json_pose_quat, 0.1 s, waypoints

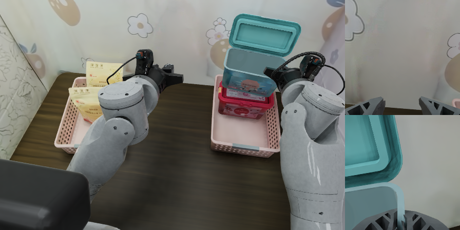R 569 -354 227, 92 -4 -39, -14 -96 -24, 3. L 485 -11 266, 91 -5 -41, 2 -99 17, 29. Camera 47 -128 703, 54 11 -83, 18 -98 -2
{"right": {"position": [0.569, -0.354, 0.227], "rotation": [0.060, -0.825, 0.127, -0.547], "gripper": 0.003}, "left": {"position": [0.485, -0.011, 0.266], "rotation": [0.066, 0.837, 0.052, 0.541], "gripper": 0.029}}

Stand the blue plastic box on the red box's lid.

{"right": {"position": [0.568, -0.355, 0.225], "rotation": [0.060, -0.827, 0.131, -0.544], "gripper": 0.000}, "left": {"rotation": [0.070, 0.836, 0.049, 0.542], "gripper": 0.030}}
